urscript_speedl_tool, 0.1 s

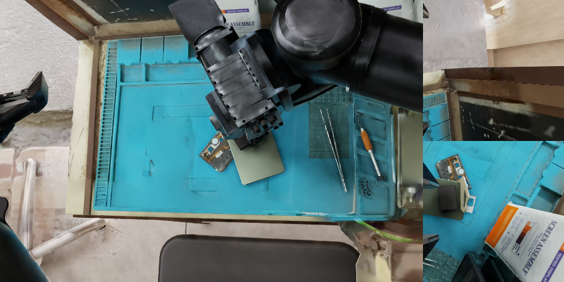R -89 640 158, -5 100 7, 89 1 46, 56. L -423 577 229, 11 57 81, 99 1 -14, 107. Camera 726, -22 96 19, 97 23 0

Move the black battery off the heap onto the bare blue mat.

speedl(in_tool([0.007, -0.059, 0.049, 0.12, -0.33, -0.15]), a=5) # right
rq_move(124) # right
speedl(in_tool([0.000, 0.000, 0.000, 0.00, 0.00, 0.00]), a=5) # left
rq_move(0) # left
